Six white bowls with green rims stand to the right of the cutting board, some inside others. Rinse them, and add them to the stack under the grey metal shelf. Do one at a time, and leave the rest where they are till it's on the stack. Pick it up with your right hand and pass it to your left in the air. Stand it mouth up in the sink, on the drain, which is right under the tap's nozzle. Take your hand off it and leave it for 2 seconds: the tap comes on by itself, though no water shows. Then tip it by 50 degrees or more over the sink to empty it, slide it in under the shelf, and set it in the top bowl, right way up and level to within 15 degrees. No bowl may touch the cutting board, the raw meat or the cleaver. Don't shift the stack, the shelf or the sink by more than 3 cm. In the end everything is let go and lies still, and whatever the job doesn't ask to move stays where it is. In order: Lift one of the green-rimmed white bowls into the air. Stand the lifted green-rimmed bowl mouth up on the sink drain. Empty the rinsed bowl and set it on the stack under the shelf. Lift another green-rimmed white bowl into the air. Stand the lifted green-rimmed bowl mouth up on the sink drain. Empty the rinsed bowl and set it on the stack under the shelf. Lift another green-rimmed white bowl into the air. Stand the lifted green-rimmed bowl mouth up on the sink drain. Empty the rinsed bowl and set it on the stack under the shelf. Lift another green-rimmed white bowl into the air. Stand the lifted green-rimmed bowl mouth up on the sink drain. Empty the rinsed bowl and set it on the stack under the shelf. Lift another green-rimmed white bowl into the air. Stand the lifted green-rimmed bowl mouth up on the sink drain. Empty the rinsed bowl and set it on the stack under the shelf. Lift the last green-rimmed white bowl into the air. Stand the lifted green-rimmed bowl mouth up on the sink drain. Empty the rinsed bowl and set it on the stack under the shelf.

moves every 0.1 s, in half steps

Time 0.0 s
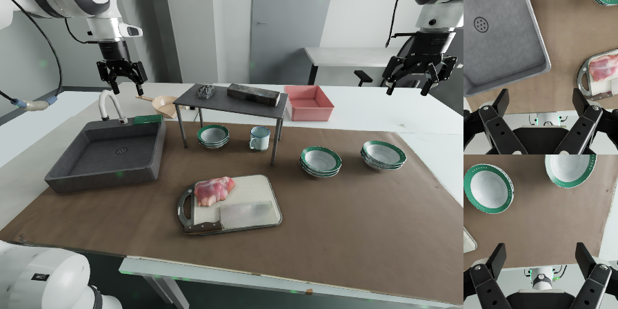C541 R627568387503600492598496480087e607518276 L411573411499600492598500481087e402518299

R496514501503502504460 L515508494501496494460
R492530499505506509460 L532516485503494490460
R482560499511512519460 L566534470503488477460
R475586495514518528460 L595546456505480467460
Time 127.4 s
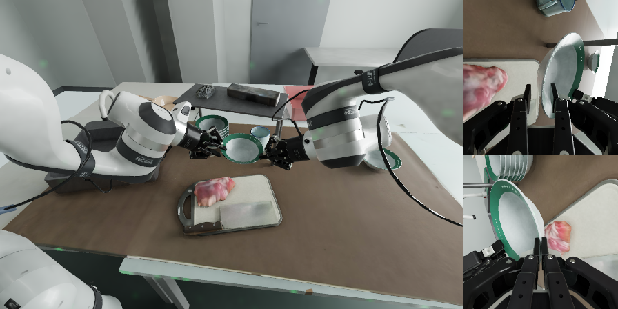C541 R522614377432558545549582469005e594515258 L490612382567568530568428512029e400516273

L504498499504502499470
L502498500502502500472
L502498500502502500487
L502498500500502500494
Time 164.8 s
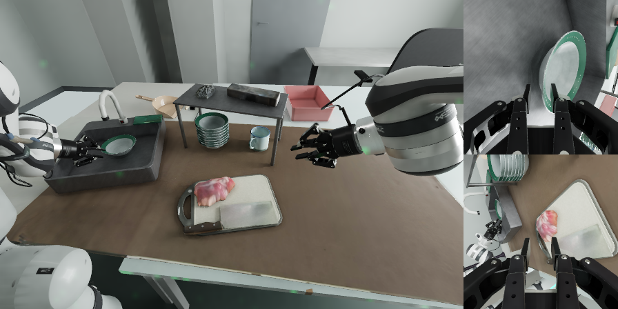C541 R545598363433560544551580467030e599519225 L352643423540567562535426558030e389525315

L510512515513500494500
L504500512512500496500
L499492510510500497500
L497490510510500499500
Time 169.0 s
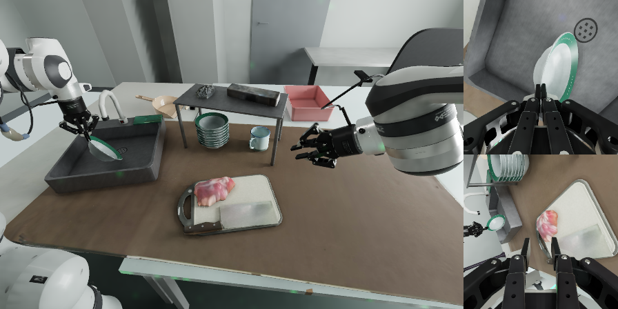C541 R545598363433560544551580467030e599519225 L355616412499600494579505562003e394520305

L548486509547508447497
L551484507549508445497
L557484504549508445497
L561486503549508445497
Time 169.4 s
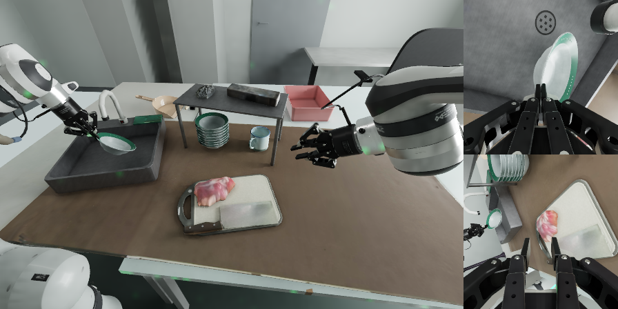C541 R545598363433560544551580467030e599519225 L363616414529595514577468555003e392519299

L570492496545512445497
L577498489543514445497
L600500478539514446497
L623498468537516446497
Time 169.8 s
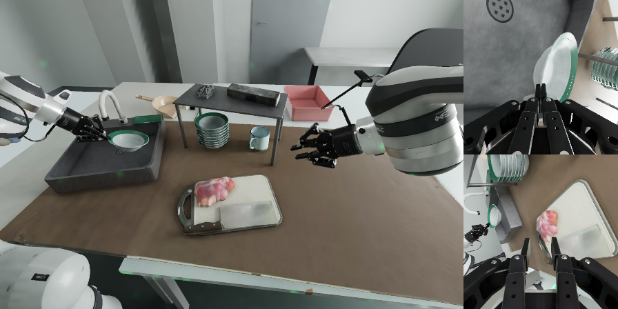C541 R545598363433560544551580467030e599519225 L376618413556578528568438539003e391518297

L649484467530508457497
L667470468524500468497
L682454474516490482497
L687446477513482490497
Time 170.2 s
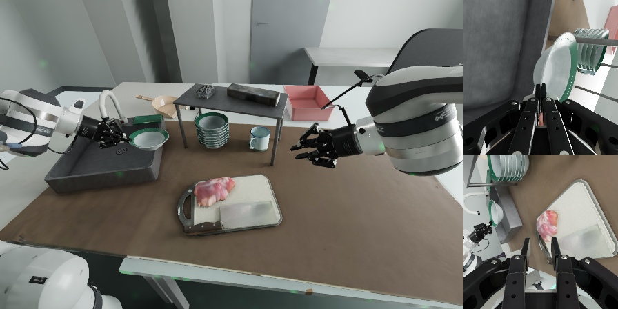C541 R545598363433560544551580467030e599519225 L400617411568566533558425531003e392517291

L684442476507476495497
L678442473505474495497
L658448473503474495497
L638454476504476497497
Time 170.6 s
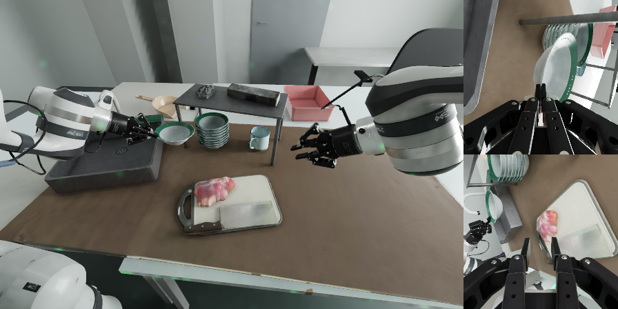C541 R545598363433560544551580467030e599519225 L428611409565564540555423534003e394516278

L602464481502478498497
L575470485502482498497
L537476491501486496497
L511480494501488496497
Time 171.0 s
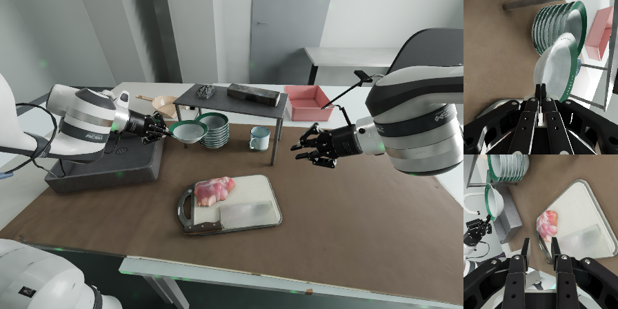C541 R545598363433560544551580467030e599519225 L441609407563565543553424536003e395516274

L497482496501490496497
L495482497501490496497
L495482497501490496497
L495482497501490496497
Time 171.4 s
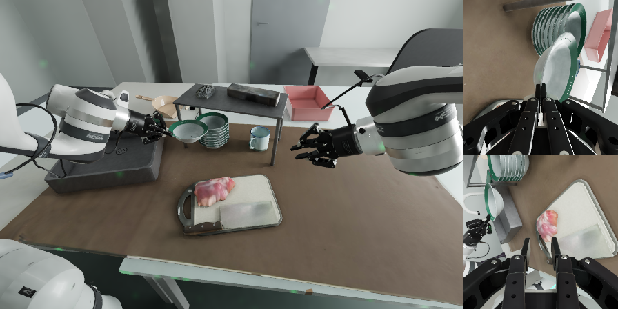C541 R545598363433560544551580467030e599519225 L440608408563564544552423538003e395517274

L497484494502492498497
L501488494
L501492494
L502498498
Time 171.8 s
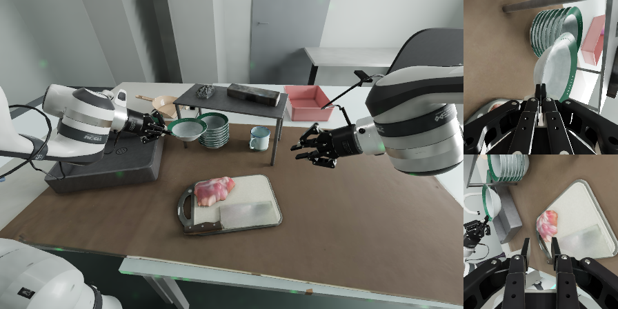C541 R545598363433560544551580467030e599519225 L440606406562563547550422538003e394517271

hold
L501502504
L501502504
L501502504
L501502504
L499502504
L499502504
L499502504
L499502504
L511504519502496500497
L523504533502492500497
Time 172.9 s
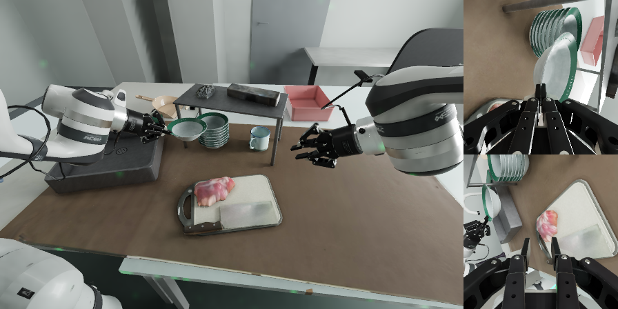C541 R545598363433560544551580467030e599519225 L440606407561563548549422539003e394517272

L549506562504484497497
L569508589506478497497
L586514611508472499497
L594520624508470499497
